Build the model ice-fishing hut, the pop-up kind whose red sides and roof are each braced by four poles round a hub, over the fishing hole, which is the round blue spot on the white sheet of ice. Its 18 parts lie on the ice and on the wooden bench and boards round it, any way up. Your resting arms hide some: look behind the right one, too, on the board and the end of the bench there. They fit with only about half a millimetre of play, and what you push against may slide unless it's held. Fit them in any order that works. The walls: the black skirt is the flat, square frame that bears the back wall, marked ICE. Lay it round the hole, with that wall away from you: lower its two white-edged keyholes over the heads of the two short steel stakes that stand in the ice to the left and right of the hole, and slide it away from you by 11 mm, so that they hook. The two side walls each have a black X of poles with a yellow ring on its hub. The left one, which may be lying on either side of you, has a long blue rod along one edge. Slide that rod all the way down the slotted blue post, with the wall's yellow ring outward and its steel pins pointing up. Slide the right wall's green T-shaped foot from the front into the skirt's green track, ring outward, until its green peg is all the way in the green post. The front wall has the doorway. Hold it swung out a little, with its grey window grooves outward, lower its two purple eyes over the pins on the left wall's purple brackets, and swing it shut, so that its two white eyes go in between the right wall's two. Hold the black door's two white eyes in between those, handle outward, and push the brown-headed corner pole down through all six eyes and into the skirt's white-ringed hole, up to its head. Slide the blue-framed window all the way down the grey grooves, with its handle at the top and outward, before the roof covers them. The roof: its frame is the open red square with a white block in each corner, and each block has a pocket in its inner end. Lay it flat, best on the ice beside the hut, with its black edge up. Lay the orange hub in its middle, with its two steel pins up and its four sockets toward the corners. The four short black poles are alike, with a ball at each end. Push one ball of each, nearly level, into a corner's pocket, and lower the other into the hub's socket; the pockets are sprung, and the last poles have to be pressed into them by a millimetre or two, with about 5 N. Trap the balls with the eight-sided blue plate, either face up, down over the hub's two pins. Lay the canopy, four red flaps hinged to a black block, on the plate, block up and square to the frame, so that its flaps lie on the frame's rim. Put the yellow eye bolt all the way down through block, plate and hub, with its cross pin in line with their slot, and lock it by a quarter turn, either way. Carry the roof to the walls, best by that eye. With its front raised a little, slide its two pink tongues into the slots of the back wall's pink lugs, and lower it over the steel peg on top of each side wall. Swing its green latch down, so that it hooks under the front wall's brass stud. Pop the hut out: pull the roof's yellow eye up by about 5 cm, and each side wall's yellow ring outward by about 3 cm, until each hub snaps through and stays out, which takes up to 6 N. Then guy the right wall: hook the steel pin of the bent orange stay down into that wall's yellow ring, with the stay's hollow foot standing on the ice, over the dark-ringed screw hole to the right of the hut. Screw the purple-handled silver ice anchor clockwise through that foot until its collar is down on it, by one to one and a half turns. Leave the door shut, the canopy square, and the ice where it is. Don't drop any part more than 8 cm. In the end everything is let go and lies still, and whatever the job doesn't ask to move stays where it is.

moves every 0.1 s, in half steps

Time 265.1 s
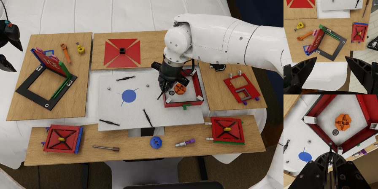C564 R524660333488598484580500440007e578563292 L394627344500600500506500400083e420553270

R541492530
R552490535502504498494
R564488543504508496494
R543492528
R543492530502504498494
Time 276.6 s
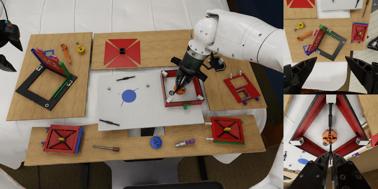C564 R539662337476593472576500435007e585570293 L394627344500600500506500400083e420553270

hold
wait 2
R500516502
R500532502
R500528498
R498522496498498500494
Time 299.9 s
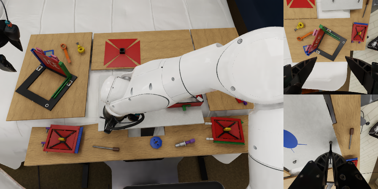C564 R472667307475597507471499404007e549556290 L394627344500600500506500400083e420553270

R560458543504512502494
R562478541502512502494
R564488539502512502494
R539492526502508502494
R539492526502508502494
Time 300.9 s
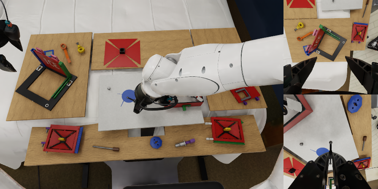C564 R498661323473595514455500411007e572551286 L394627344500600500506500400083e420553270

R562488541502512502494
R539492526502508502494
R541492526502508502494
R551488532502510502494
R562486543502512502494
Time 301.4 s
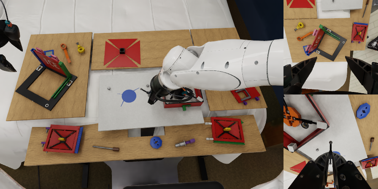C564 R511659330473595517448500415007e581551283 L394627344500600500506500400083e420553270

R539490530502508502494
R541490530502510502494
R550488534502510502494
R564486543504512502494
R541490528502508502494
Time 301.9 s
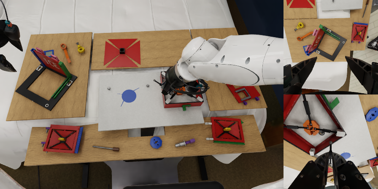C564 R523658338473594520441500419007e589552280 L394627344500600500506500400083e420553270

R541490528502508502494
R547490532502510502494
R550490534502510502494
R539490528502508502494
R525492519502506500494
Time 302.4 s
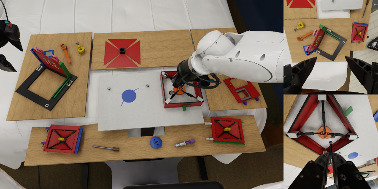C564 R533656344473593523436500423007e594553278 L394627344500600500506500400083e420553270

R515504513
R512512511502502500494
R510516508
R508512506
R508510506500502502494
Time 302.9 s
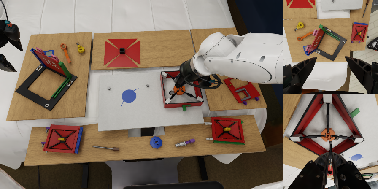C564 R535659346473593524435501424007e595555279 L394627344500600500506500400083e420553270

R508508508
R506508506e496500504
R506508506
R504506504
R502502504
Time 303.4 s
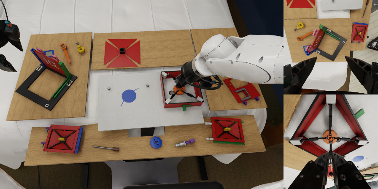C564 R537662346472593524434500425007e595556279 L394627344500600500506500400083e420553270

R500498504
R500498504
R500498504
R500498504
R500496504
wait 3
R498516500
R498532500
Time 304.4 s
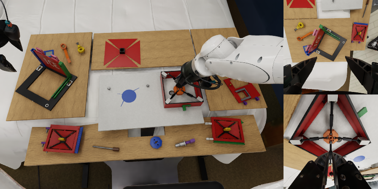C564 R537663347472593525434500425007e594556280 L394627344500600500506500400083e420553270

R500530498
R500524500
R496524504
R496520502500500502494
R492510506
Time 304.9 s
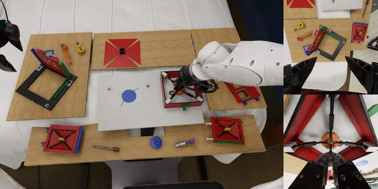C564 R536669347472593524434500424007e593559283 L394627344500600500506500400083e420553270

R490502510502502502494
R490500506
R490500504
R488500505502500504494
R490500508
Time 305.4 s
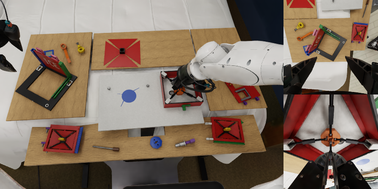C564 R534669349471592526434500425007e593560284 L394627344500600500506500400083e420553270

R492500508504500504494
R490500508
R492500506
R494500504
hold
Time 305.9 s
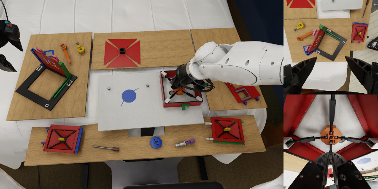C564 R533670350469591527434500425007e593561285 L394627344500600500506500400083e420553270

hold
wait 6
R498502502506500506494
R498504502511500513494
R502508496510500510494
R504508496506502508494
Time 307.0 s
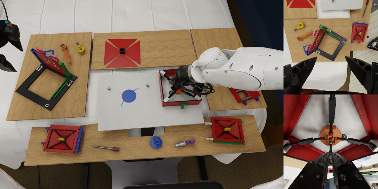C564 R532670351463587533434501425007e596563284 L394627344500600500506500400083e420553270

R504506496504500506494
R504508496506500506494
R504510496
R502512496
R502508498
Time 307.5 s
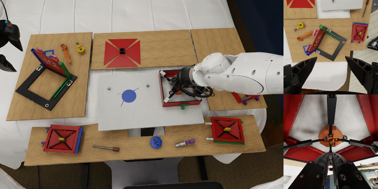C564 R532671351459584536434500425007e598565283 L394627344500600500506500400083e420553270

R502506498
R504504498
R504504498
R504504498
R504504498
R504504498
R504504498
R502504498
R502504498
R502504498
R502504498
R502504498
R502504498500500500514
R502504498500500500512
R502502498500500500509
hold
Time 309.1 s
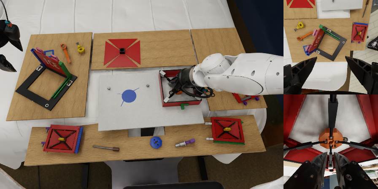C564 R532672351460584536434501425018e599565283 L394627344500600500506500400083e420553270

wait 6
R508482492
R517464485
R516440463496502498505
R511426442492504494505
R491436438490506492509
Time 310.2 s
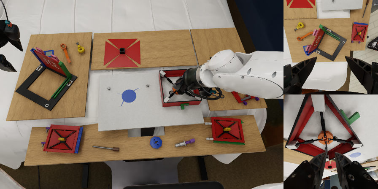C564 R535660342463587533432499427024e603558274 L394627344500600500506500400083e420553270

R481456439488506489507
R473466437486504489500
R480476461492502494500
R480486457492504492512
R479496441489506487512
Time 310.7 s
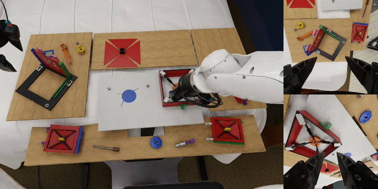C564 R531655330472592527428498431035e600550270 L394627344500600500506500400083e420553270

R469494428487504487506
R480496453490502492500
R482504455492502492512
R479512441488506489512
R471516429485504487506
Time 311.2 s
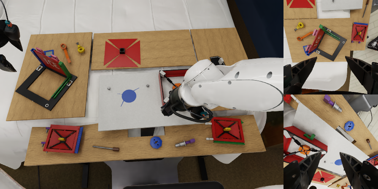C564 R525656313483597517424498435052e591544270 L394627344500600500506500400083e420553270

R482510455490502492500
R484518457492502492510
R480528447488506489510
R475536433487504487506
R484524457492502492500
